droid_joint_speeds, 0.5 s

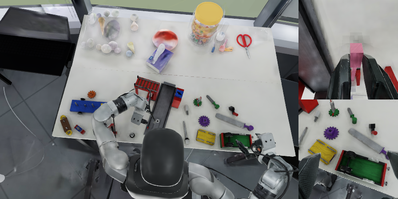R joints 40 -61 -74 -9 42 43 73, 166 -360 185, 73 31 -61, 38 -92 -1, 86. L joints -81 46 -75 12 47 -51 -53, 315 79 32, 26 -7 -96, 31 95 2, 14. Camera -41 37 993, 39 2 -92, 9 -100 2

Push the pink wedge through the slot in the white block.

[0.00, 0.00, 0.00, 0.00, 0.00, 0.00, 0.00, 0.00, -0.04, -0.11, -0.01, 0.17, -0.01, -0.01, 0.01, 1.00]
